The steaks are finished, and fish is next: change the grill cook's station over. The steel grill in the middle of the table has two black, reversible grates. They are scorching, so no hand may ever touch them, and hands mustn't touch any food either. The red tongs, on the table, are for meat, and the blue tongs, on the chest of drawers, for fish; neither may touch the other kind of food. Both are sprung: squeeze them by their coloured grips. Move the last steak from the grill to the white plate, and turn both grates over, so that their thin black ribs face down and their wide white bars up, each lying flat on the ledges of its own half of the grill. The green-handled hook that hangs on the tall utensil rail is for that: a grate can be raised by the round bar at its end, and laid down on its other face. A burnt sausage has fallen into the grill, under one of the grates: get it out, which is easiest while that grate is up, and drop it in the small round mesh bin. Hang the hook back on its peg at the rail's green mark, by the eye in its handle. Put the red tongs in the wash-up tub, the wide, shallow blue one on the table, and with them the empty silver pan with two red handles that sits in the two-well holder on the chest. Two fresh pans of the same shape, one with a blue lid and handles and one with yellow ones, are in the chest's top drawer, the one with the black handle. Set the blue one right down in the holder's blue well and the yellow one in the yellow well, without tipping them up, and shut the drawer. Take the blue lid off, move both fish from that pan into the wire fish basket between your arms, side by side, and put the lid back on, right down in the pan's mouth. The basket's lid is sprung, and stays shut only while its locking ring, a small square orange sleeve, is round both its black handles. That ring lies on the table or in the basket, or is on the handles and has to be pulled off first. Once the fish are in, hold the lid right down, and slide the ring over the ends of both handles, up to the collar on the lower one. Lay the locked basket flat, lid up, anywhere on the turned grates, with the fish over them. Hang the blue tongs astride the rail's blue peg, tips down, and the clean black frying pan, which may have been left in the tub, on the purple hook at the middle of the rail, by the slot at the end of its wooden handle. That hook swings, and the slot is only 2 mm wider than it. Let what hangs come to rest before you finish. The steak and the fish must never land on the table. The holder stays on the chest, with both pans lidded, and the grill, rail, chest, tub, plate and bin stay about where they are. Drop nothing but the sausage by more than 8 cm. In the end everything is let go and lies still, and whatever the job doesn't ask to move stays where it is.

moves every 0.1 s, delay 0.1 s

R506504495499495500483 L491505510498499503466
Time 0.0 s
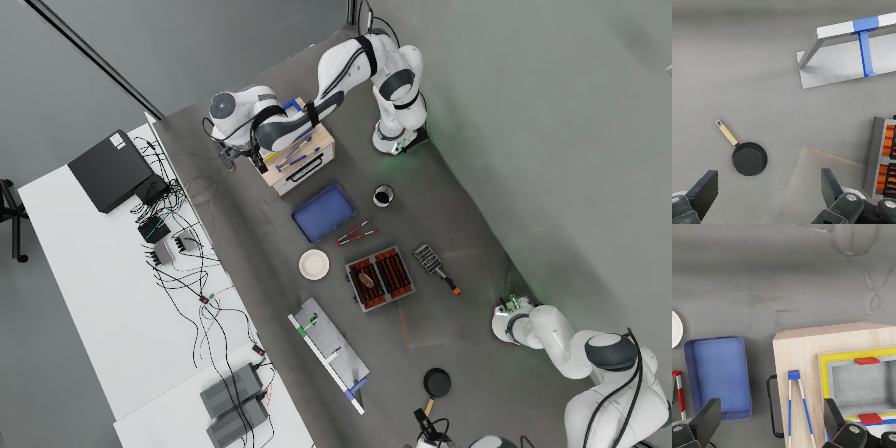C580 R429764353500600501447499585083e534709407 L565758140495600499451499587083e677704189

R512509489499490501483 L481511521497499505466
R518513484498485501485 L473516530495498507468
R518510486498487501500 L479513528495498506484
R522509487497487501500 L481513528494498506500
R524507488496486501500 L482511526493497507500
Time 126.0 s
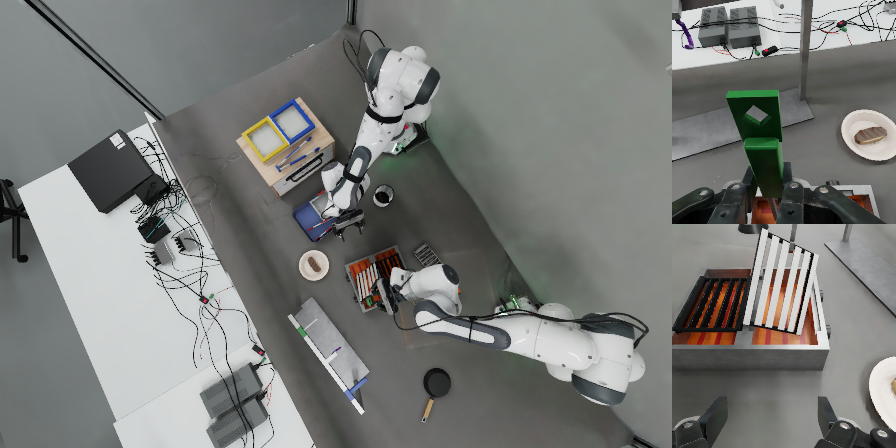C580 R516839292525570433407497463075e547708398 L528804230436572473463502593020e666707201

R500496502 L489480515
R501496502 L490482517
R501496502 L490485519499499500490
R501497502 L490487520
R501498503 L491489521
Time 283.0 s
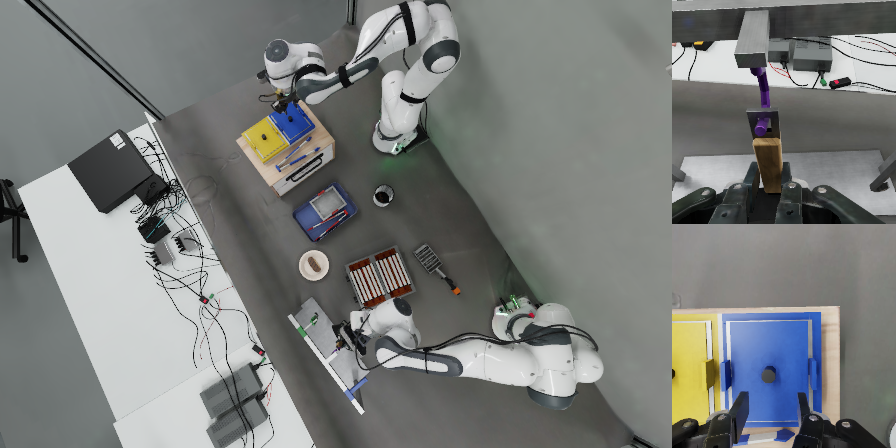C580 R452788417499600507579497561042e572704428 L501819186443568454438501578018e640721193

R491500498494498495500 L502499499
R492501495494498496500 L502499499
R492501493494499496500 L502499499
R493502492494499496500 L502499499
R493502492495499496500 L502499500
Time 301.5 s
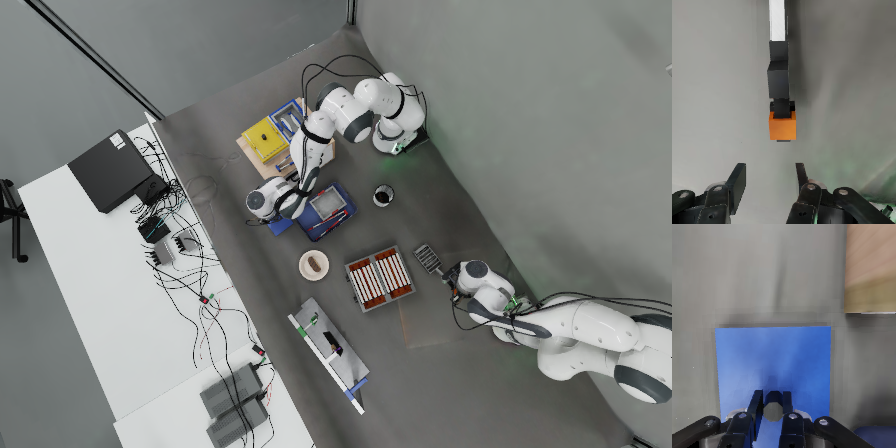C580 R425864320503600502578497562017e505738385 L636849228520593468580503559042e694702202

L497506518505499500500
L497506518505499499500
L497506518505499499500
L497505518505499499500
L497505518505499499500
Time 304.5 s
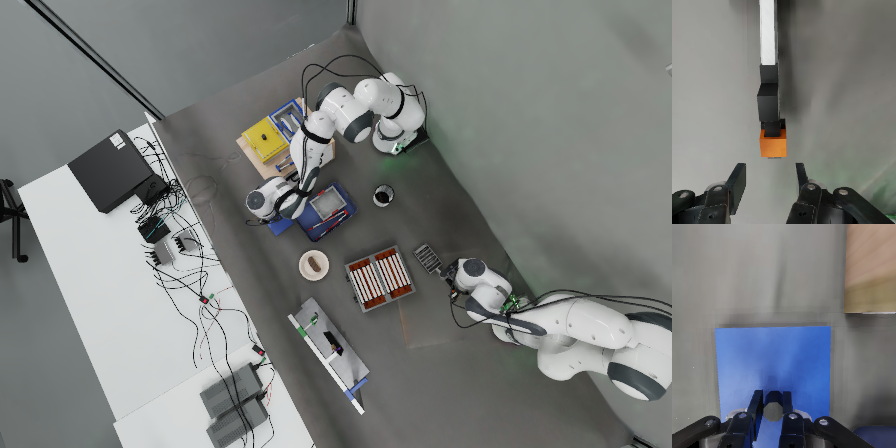C580 R425864320503600502578497562017e505738385 L635850233521594472579500561042e690702203

hold
hold
hold
hold
hold
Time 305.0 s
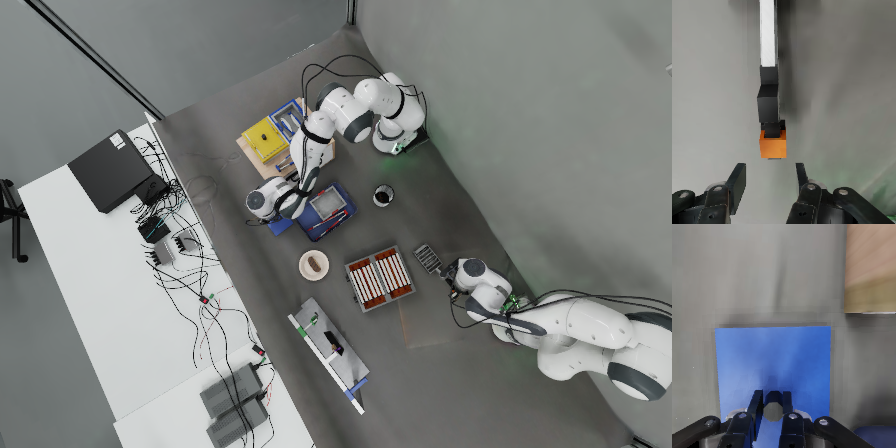C580 R425864320503600502578497562017e505738385 L635850233521594472579500561042e690702203

hold
hold
hold
hold
hold
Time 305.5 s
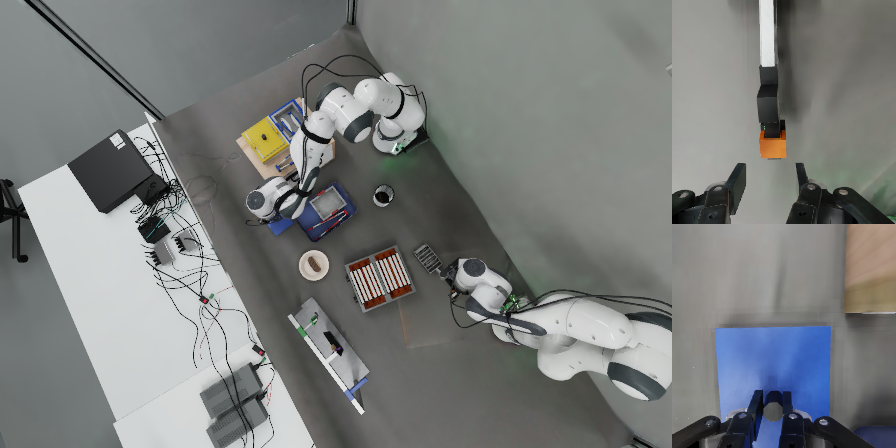C580 R425864320503600502578497562017e505738385 L635850233521594472579500561042e690702203

hold
hold
hold
hold
hold
hold
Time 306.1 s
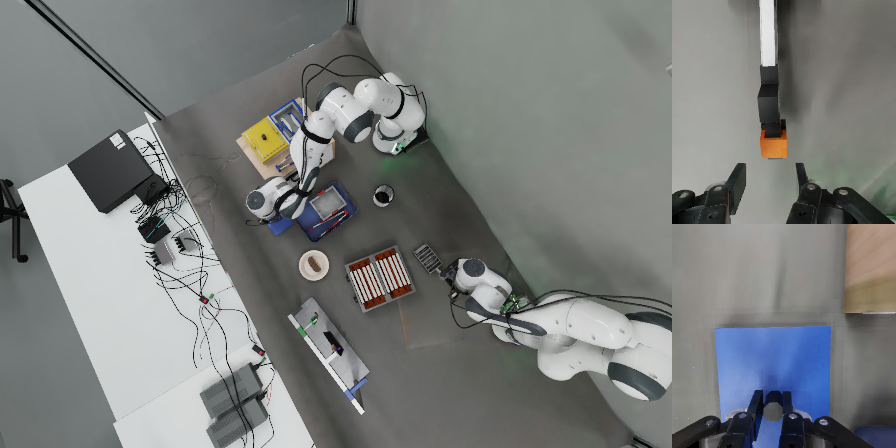C580 R425864320503600502578497562017e505738385 L635850233521594472580500561042e690702203

hold
hold
hold
hold
hold
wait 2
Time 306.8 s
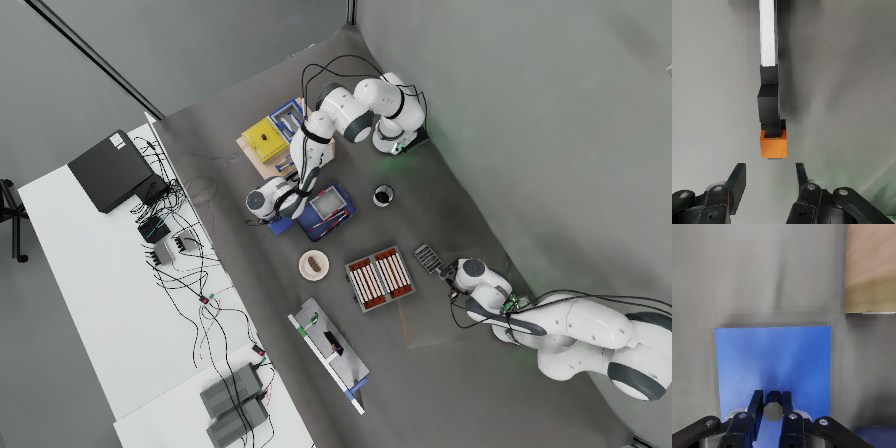C580 R425864320503600502578497562017e505738385 L635850233521594472580500561042e690702203

hold
hold
R500500500500500500518
R500500500500500500518
R500500500500500500518
R500500500500500500508
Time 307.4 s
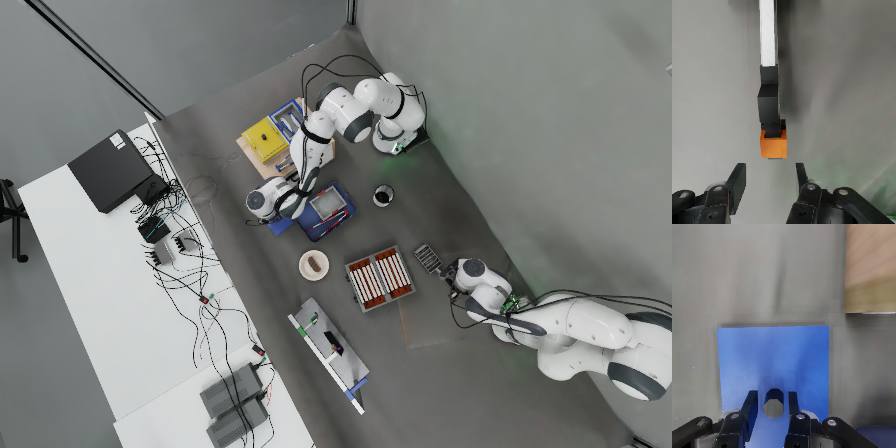C580 R425864320503600502578497562035e505738385 L635850233521594472580500561042e690702203

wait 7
R500488500
R500476500
R504463499
R509454498
R521445493
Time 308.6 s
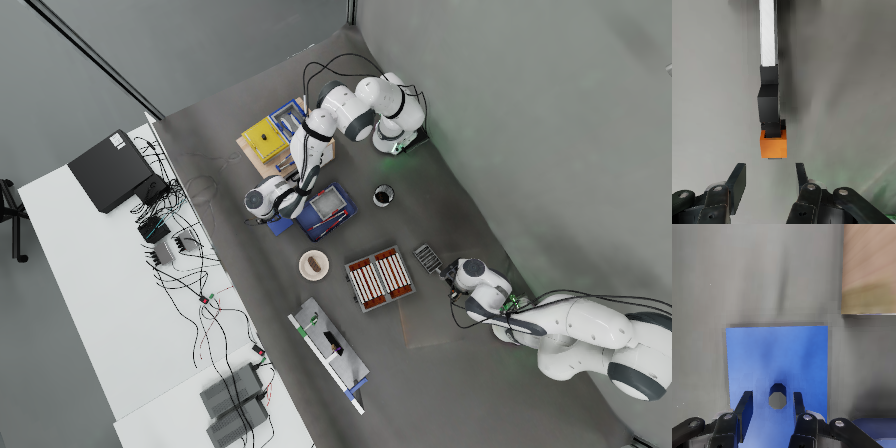C580 R425856319502600502578497562035e507734386 L635850233521594472580500561042e690702203

R533440490
R545440487499498499500
R552443487499497499500
R555456490499494499465
R554467492500491499465
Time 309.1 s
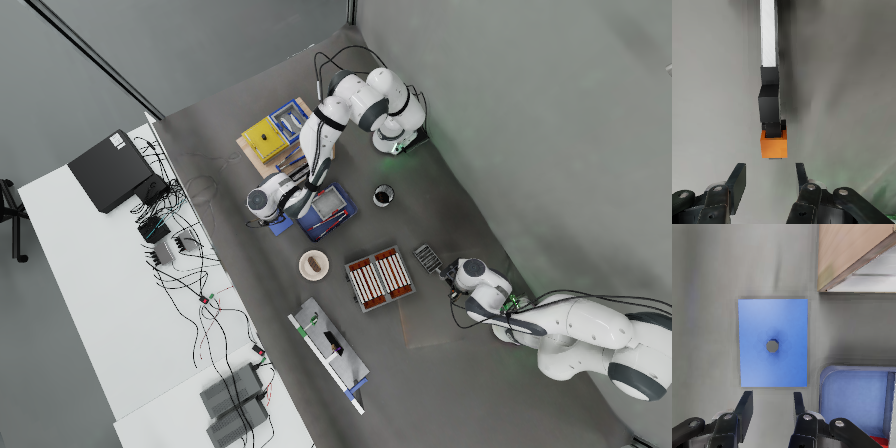C580 R436834313501600502576498564033e517724389 L635850233521594472580500561042e690702203

R550478494500490498467
R549487494500487498484
R549492494499485499500
R550495493499482499500
R551495493499481499500
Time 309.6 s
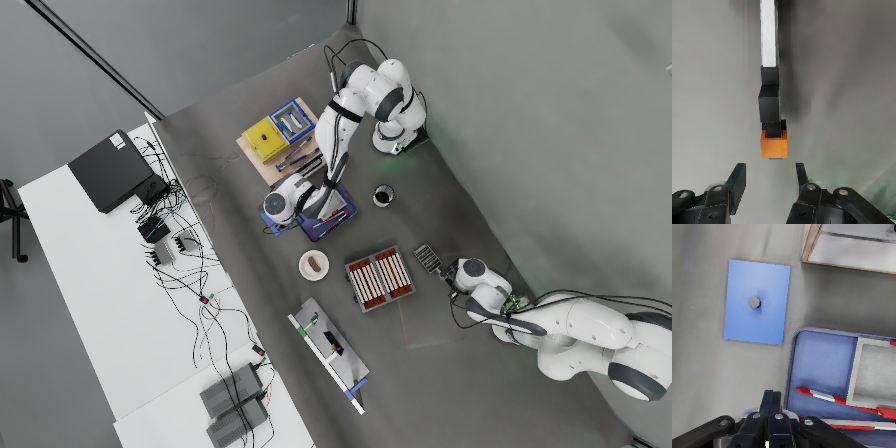C580 R453827308502600503567496574000e526717392 L635850233521594472580500561042e690702203

R551495492499480500500
R551495491498480500500
R536496495498484501500
R536496495498484501500
R537496494498483501500
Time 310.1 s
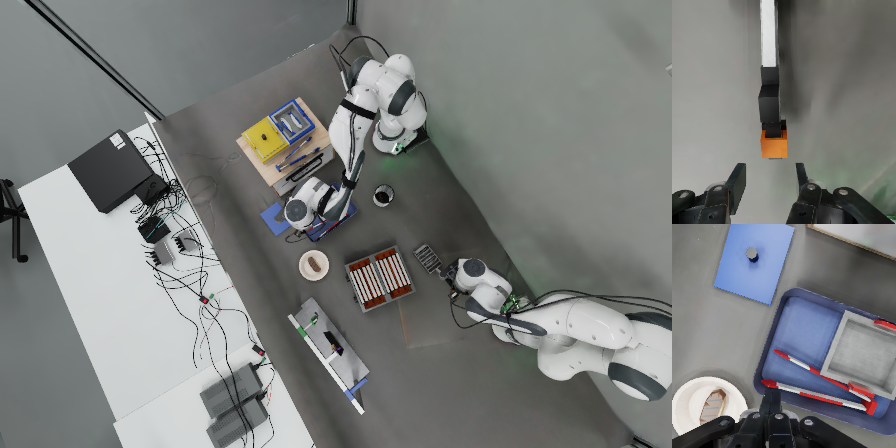C580 R470825303502600504550495586000e532713394 L635850233521594472580500561042e690702203

R542496492498481501500
R534497494498485501500
R535497494498485500500
R537497494498485500500
R542497491498483500500
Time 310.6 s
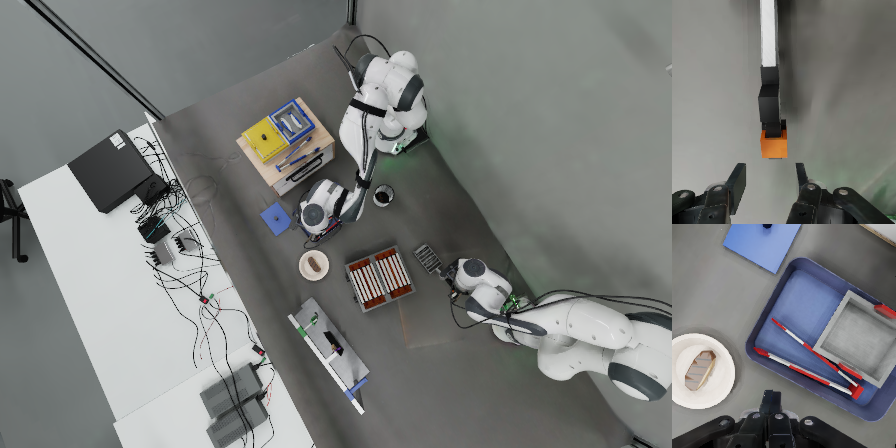C580 R483823300502600504534495594000e537711395 L635850233521594472580500561042e690702203

R534498494498487500500
R536499493498488500500
R538500493497489500500
R543501491497489499500
R534501494497491499500
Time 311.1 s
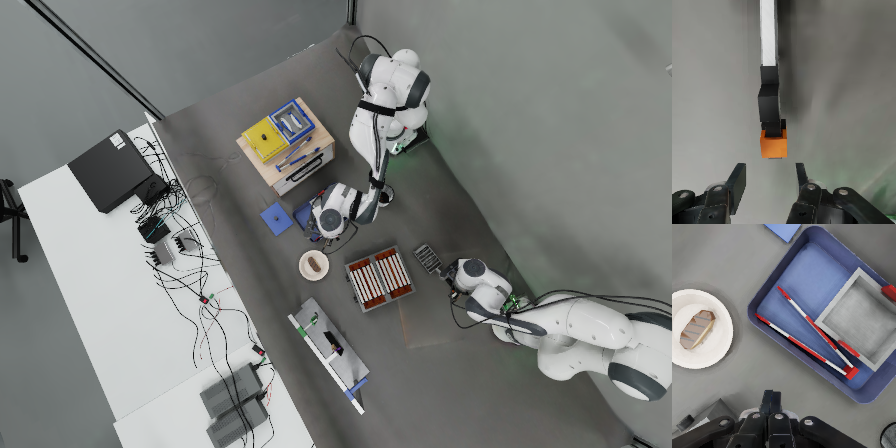C580 R497823296501600505522495598000e541710395 L635850232521594472580500561042e690702203

R536502493497493498500
R538503492496495498500
R545505490495496497500
R537504493496498497500
R541505493496501496500
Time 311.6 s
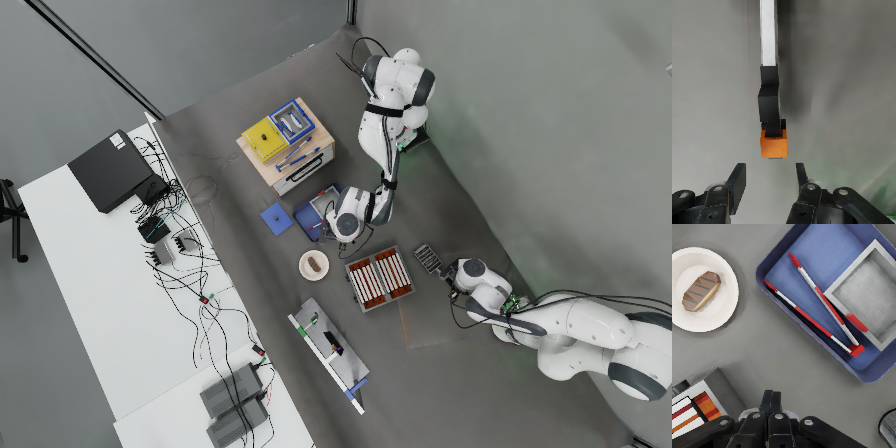C580 R510825292501600504514496599000e544710395 L635850232521594472580500561042e690702203

R543506492495503496500
R548508490494504495500
R539506493495504496500
R540507494495505495500
R542508493495507495500
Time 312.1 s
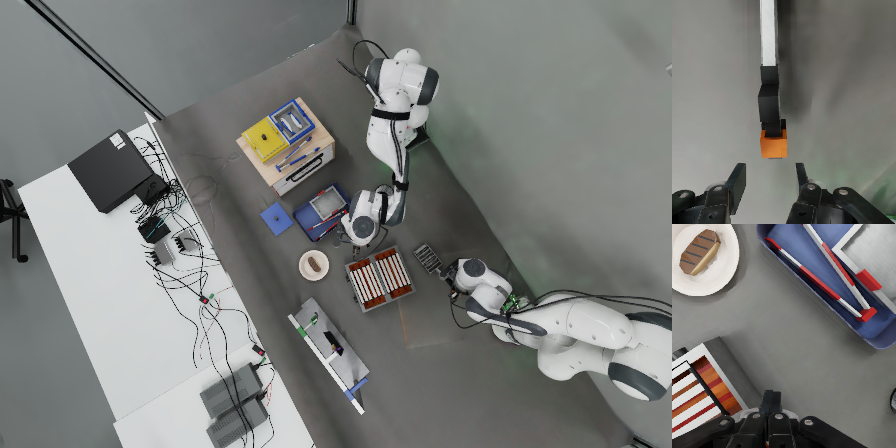C580 R523828288503600501517499599000e546709394 L635850233521594472580500561042e691702203

R547510491495508494500
R539508493496506495500
R541509492496506495500
R542510491495507494500
R547513488495508494500
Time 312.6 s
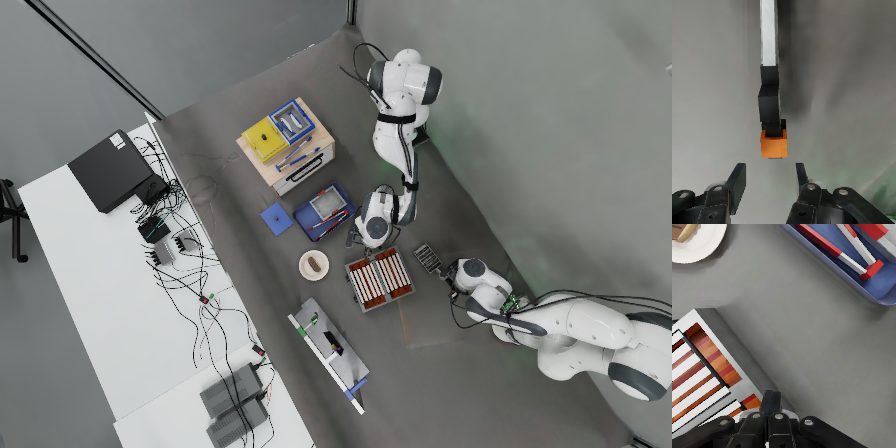C580 R536831285506600497524501597000e548709393 L635850233521594472580500561042e691702203

R539512491496507494500
R541513490496507494500
R542515488496508493500
R547517485495508493500
R540515488496507493500
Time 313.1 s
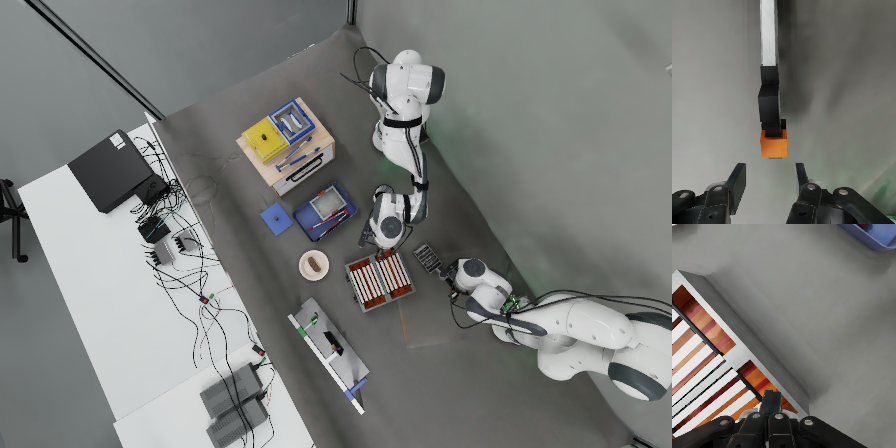C580 R550834282508599493532504595000e550710391 L635850232521594472580500561042e691702203

R541516487496507493500
R542516487496507493500
R546516485496508493500
R538514488497507494500
R540515488497507494500
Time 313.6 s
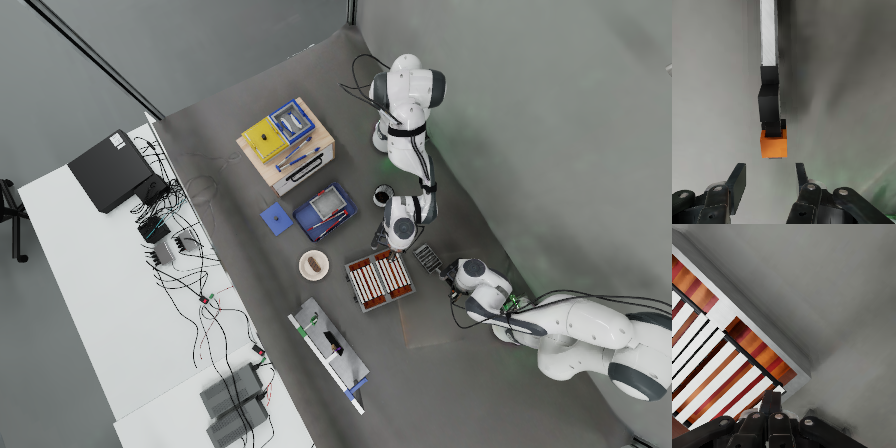C580 R565838279511599489539506592000e551711387 L635850232521594472580500561042e691702203

R540515487497507494500
R544516485496508494500e507509481
R535514488497506495500e507508484
R536516487497506496500
R537517486497506496500
